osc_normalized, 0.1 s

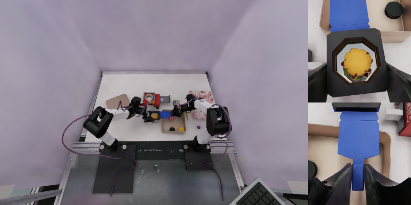R 242 -135 83, -6 89 -44, 100 6 -1, 16. L 227 11 79, -3 -92 -38, -100 3 0, 79. Camera -164 14 945, 51 -1 -86, 0 -100 1

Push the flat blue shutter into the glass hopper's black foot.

[0.000, 0.012, 0.000, 0.000, 0.000, 0.000, 1.00, 0.000, 0.000, 0.000, 0.000, 0.000, 0.000, -0.45]
